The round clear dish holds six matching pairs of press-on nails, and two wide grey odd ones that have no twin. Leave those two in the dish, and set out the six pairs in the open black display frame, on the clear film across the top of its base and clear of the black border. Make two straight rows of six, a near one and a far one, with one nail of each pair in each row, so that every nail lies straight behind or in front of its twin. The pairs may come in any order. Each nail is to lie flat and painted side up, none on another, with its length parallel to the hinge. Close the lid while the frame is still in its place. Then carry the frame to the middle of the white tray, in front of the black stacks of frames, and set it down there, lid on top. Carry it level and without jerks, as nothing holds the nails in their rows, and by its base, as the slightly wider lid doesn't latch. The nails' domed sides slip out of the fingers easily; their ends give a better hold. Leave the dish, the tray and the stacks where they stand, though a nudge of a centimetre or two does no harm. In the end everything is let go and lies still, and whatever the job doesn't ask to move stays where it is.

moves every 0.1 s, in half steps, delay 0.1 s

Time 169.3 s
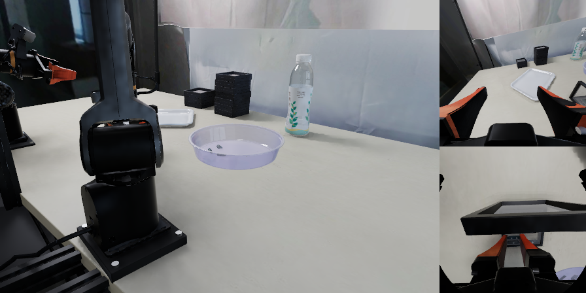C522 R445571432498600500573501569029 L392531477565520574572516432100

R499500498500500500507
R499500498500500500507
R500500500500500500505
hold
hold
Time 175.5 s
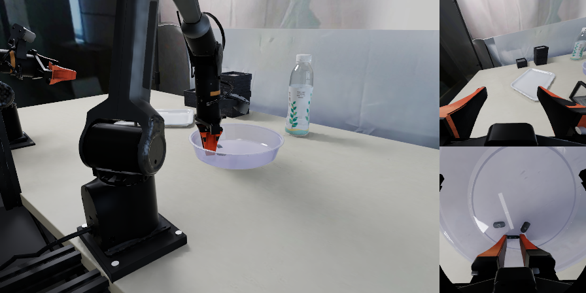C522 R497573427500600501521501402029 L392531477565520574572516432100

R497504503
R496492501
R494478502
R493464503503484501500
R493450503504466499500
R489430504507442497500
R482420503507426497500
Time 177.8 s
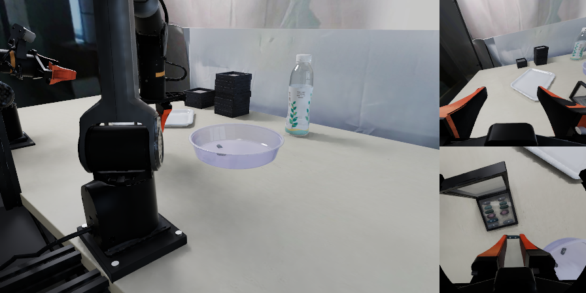C522 R458563433491599510580501560029 L392531477565520574572516432100

R457520534507472502500
R464512529505488502500
R474500521505494502500
R482492515505498502500
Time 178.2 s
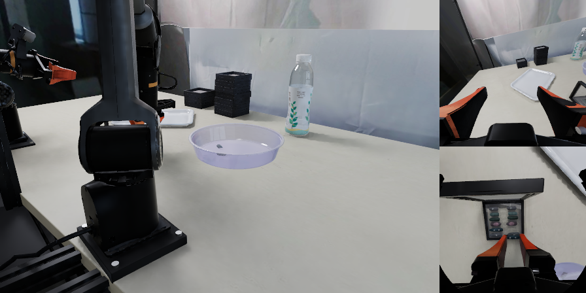C522 R453568436490599510572500569029 L392531477565520574572516432100

R487486511
R489486511
R491486510
R491486510
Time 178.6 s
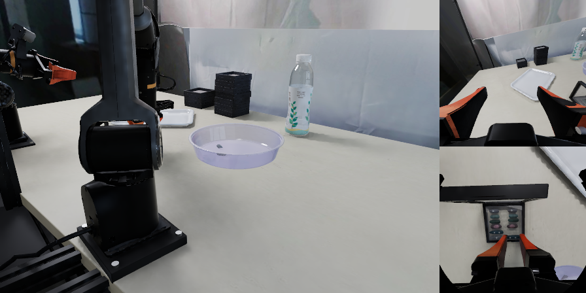C522 R453568437490599511572500569029 L392531477565520574572516432100

R492488507
R493490503
R496492500
R499494498
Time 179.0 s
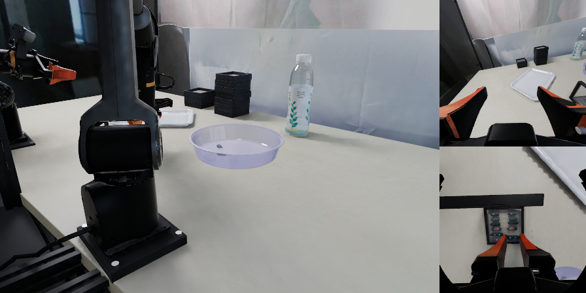C522 R452567438489599512572500569029 L392531477565520574572516432100

R499496498
R499496498
hold
hold
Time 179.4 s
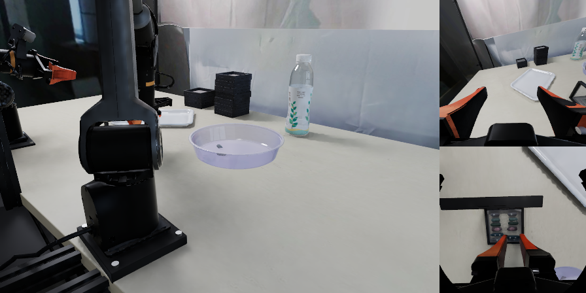C522 R452567438489599513572499569029 L392531477565520574572516432100

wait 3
R503502501492500495500
R503504501484500487500
R504510499481500484500
R508520493478500481500
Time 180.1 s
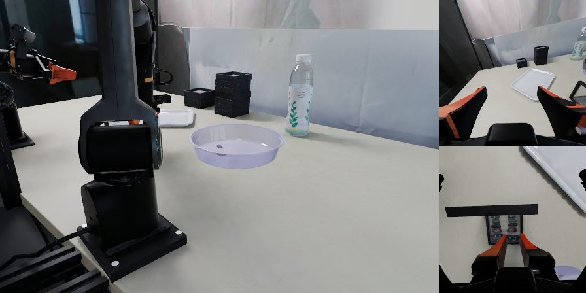C522 R451565439492599509572500569029 L392531477565520574572516432100

R510524492484500487500
R508526493490502491500
R507526495494500496500
R507524497
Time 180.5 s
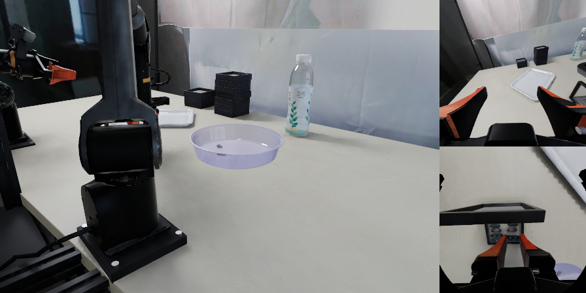C522 R451567439497600503572500569029 L392531477565520574572516432100

R505524496
R505522496
R505520496
R506518498
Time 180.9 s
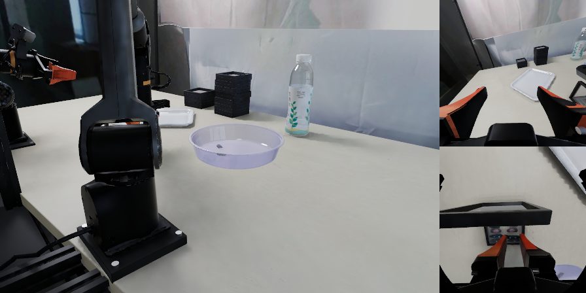C522 R452569438497600502573501569029 L392531477565520574572516432100

R506516498
R506516498
R506516498
R504514499
R503512497
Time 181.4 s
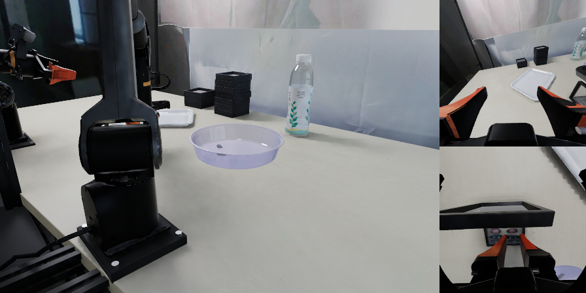C522 R452570438497600501573501569029 L392531477565520574572516432100

R503508497
R504504499
R502502499
hold
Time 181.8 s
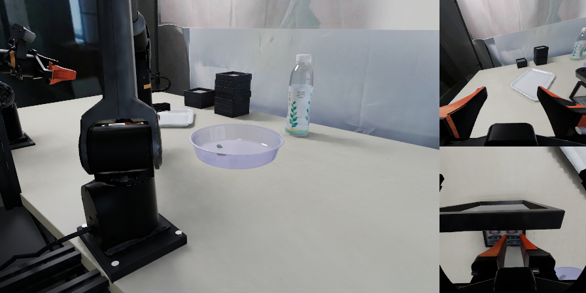C522 R452571438498600501572501569029 L392531477565520574572516432100

hold
R500500500500500500506 L509498495490504502460
R500500500500500500506 L518494491478508504460
R503480497 L534490483461512511460
R506460493 L546490476447518514467
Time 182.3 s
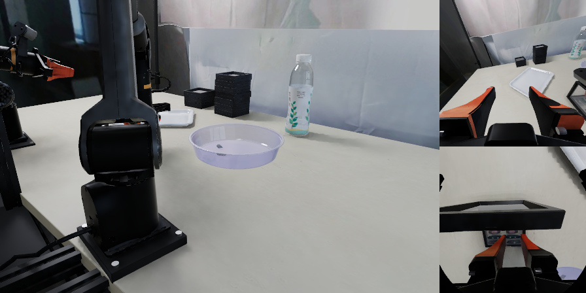C522 R452571438498600501572501569034 L394530476566528570569513429054

R514426482506508504500 L564494467435518521480
R522398472512516508500 L576498462429516527493
R545406444517524511500 L587506454430512535500
R560426417518528514500 L592512450432506541500
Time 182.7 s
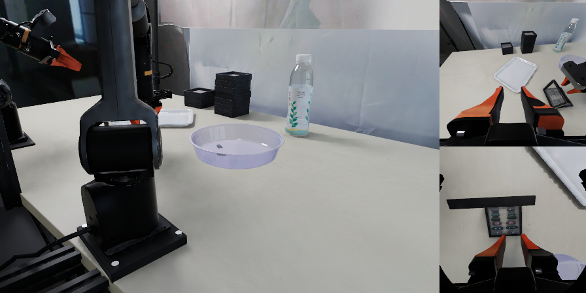C522 R456558435496600508575498566034 L406528470566560545561493421034

R572454397519530516500 L597526441440500551500
R574470398524528517500 L601536433444498556500
R575478400525528516500 L601552416453494561500
R575480400527526515500 L595564408461492564500
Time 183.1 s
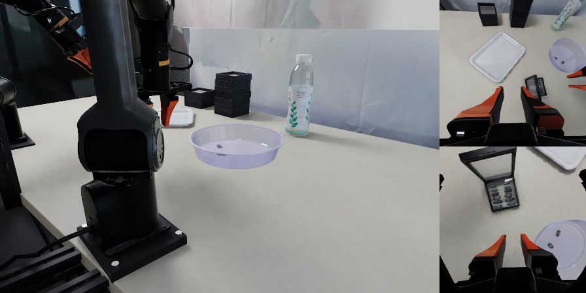C522 R467553418491598516585499553034 L422532462548584524563486423034

R564482415524522512500 L575566411472490556500
R553484430521518511500 L553560422482490548500
R537486456514510508500 L530542444491492533500
R523488470508504503500 L516530459494494524500
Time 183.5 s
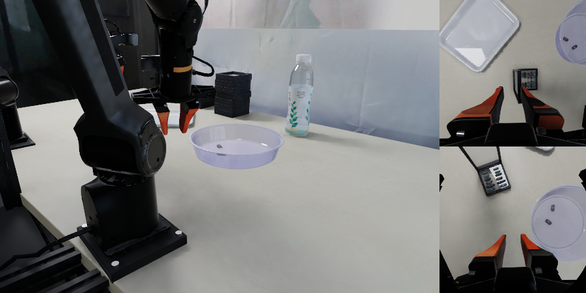C522 R479551403488594530592499540034 L436543448517598511569496428034

R509492484 L504516477497498514500
R500494489 L498506488498498507500
R495496493 L495502493
R494494496 L495500493
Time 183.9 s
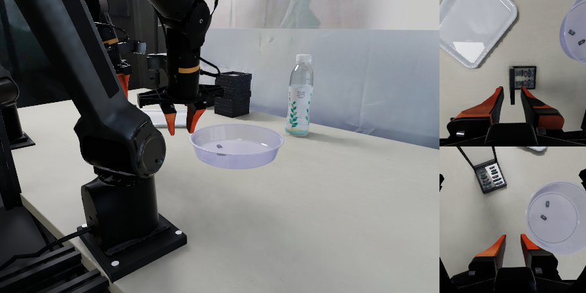C522 R481550401489594532592498540034 L437545446513599511570498429034

R492496497 L495500493
R493494498 L495500493
R495496498 L497500497
R497498499
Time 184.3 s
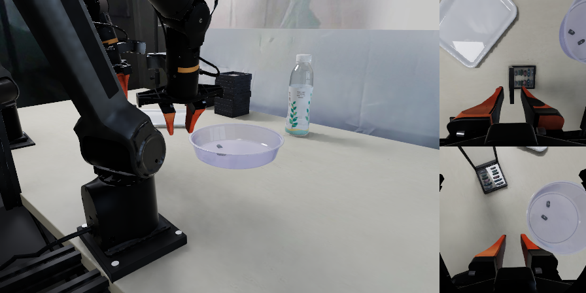C522 R481550401488594532592499540034 L437545445513599510570498429034

hold
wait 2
L500508496
L500518494
L500538494
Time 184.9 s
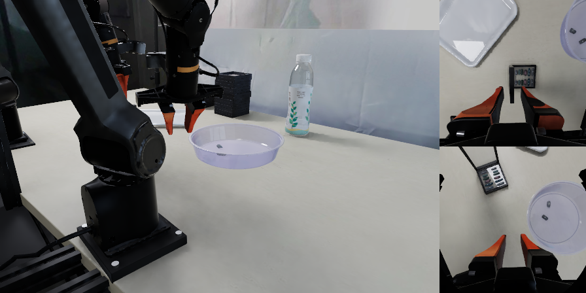C522 R480550401487594532592499540034 L437545444511599510570499429034

L500556496
L506562493
L512558491
L518542486
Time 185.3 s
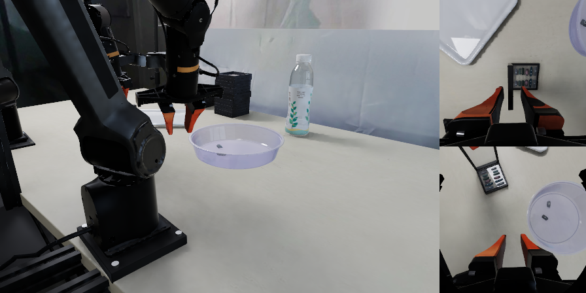C522 R480550401487594532592499540034 L437554443510599510571500430034

L523530482
L526518479
L532508477
L534500476
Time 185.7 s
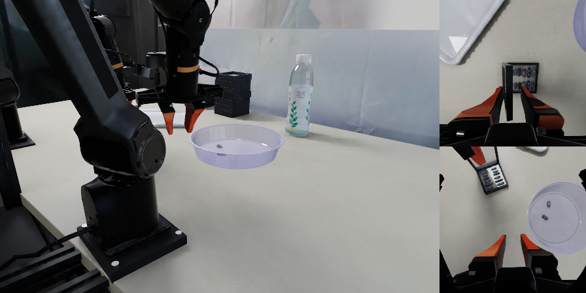C522 R480550401487594532592499540034 L439558440509599510571501430034

L530498478
L520508486501502497512
L512518493501502497512
L506524500502502499518
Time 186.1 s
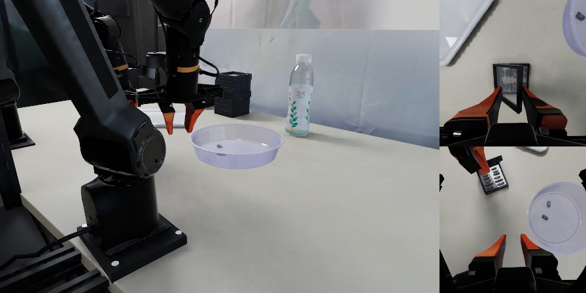C522 R480550401487594532592499540034 L443560436510599510571500429045

L505524502501502497513
L501526504501502497518
L500526504501502497513
L500524506501500497519
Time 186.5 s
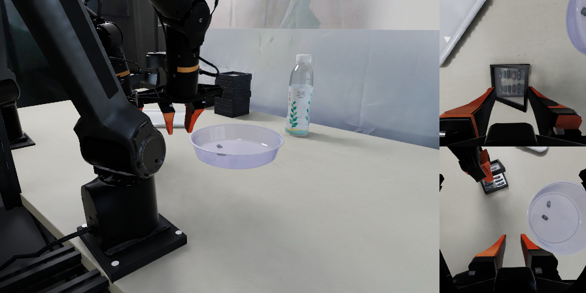C522 R480550401487594532592499540034 L444562436510599510571500429066

L500522506501500497513
L498518507501500497516
L498516507501502497511
L497512510501502497514
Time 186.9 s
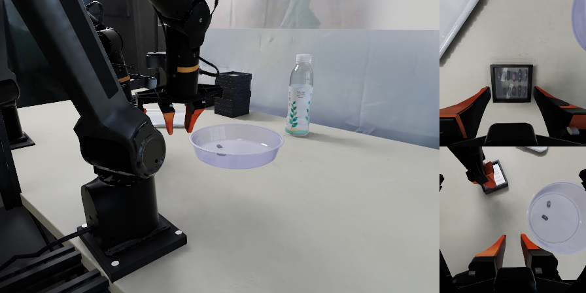C522 R480550401487594532592499540034 L443565436510599510571500429088

L497510510502502499509
L499508509502502499505
L498506507
L501504508
